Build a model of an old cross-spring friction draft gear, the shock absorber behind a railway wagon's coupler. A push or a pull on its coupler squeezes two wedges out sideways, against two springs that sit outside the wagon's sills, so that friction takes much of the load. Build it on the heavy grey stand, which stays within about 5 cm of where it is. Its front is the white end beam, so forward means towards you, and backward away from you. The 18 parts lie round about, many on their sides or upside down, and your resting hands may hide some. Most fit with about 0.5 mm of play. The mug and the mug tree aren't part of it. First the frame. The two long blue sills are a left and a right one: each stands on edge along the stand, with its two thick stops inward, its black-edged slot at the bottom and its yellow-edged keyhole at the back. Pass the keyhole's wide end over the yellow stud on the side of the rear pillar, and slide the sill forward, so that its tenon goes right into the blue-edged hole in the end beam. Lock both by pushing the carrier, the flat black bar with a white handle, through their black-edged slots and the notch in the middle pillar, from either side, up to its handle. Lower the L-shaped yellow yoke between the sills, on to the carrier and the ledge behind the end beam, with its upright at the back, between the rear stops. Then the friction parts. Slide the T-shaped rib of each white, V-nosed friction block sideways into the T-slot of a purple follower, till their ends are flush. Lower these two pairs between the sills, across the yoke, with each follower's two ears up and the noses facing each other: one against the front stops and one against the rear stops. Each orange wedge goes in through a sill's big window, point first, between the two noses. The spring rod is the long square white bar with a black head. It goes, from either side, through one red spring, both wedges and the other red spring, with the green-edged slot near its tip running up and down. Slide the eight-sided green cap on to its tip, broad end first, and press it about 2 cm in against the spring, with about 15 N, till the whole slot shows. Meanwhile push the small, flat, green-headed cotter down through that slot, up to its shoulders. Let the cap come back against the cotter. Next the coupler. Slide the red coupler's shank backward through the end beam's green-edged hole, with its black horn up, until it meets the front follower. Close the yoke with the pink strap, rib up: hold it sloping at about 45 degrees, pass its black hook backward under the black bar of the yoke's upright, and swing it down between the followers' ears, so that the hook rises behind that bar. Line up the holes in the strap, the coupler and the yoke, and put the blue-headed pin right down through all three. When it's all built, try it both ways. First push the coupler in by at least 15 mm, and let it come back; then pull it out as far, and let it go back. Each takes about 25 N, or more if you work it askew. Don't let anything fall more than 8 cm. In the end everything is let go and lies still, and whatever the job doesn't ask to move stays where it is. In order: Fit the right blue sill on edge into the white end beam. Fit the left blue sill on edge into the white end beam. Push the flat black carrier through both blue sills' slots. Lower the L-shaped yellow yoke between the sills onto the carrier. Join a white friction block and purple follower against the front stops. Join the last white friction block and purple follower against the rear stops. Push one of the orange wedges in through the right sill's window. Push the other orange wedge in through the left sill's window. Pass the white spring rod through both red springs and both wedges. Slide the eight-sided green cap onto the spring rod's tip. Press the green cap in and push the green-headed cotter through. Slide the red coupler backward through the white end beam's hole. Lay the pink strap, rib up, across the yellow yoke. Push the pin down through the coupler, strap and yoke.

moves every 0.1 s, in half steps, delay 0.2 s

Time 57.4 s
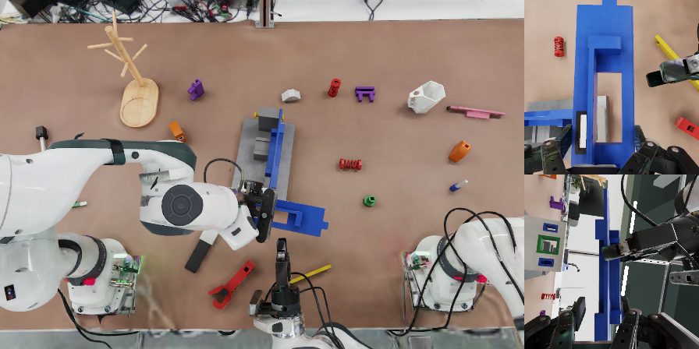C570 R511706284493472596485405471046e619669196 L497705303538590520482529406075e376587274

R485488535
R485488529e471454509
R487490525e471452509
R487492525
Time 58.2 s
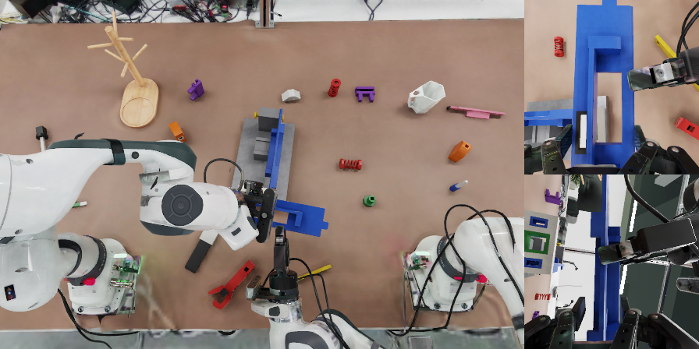C570 R510703293495472596483406471046e615665197 L497705303538590520482529406075e376587274

R488500509499494504490e478466509
R486500508499494504494e478464509
R489500507499494504489
R490504505499496504494
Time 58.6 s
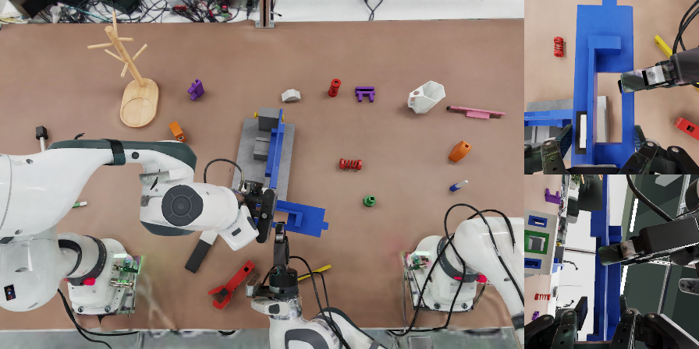C570 R510702294494471596483406471038e614664197 L497705302538590520482529406075e376587274

R492506504497496503489
R495504502497498501495
R496502499497500501471
R499500497500500500476
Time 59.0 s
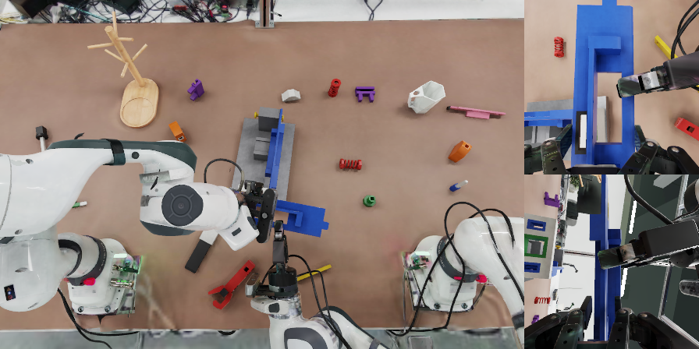C570 R509702294493472596484406471026e613661198 L497705302538590520482528406075e376587274

R499498497502500501477
R499500497504500500491
R501498498504500500491
R501498498504500500491
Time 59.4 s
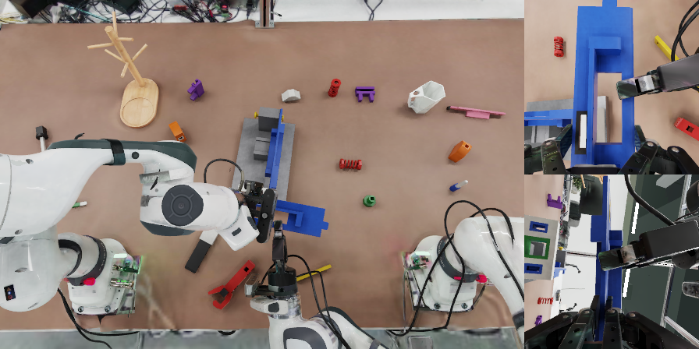C570 R508703295493473596485405473009e612659198 L497705302538590520482528406075e376587274

hold
hold
hold
hold
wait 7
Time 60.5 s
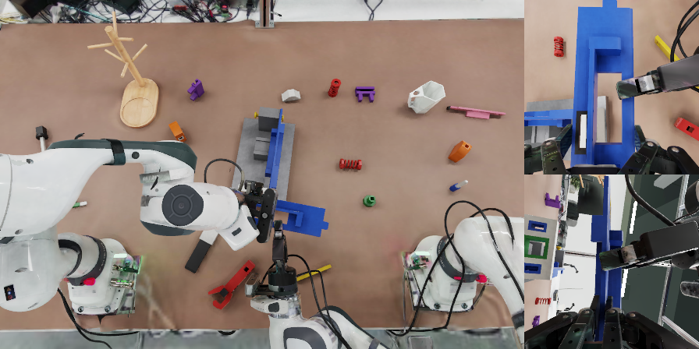C570 R508703295493472596484406471009e612660198 L497705302538590520482528406075e376587274

hold
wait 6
L500500500500500500514
L500500500500500500510
L492486497500500500510
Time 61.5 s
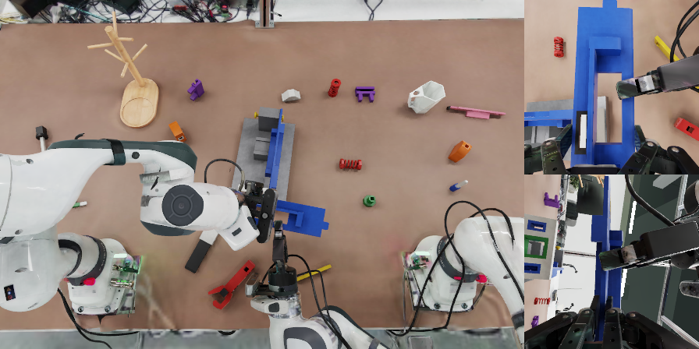C570 R508703294493471595484406470009e612661198 L497705302538590520482528406075e376587274

L488470493500500500508
L473448488
R500498504 L459428483
R500498504 L427408497496492500500
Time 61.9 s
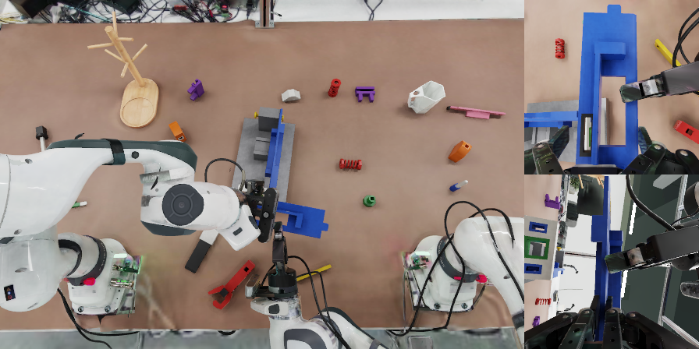C570 R508703294492472596485406471009e612661198 L498703302539590519483528405085e374587274

R500498504 L400398510490482498500
R500498504 L369426548481466495485
R500500504 L346462578473454492485
R510488512497500501491 L332500598465442491485
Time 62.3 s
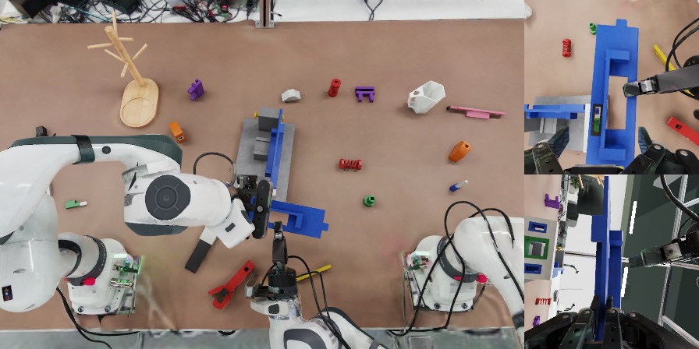C570 R508703294493472596485406471009e612661198 L492689303538591519492523403085e360588271

R518476520494500504491 L330520608460434492500
R534456534491498507491 L337526606460428492500
R546444543485496512491 L345524603458424493500
R569424555477494517491 L349520598457422495500
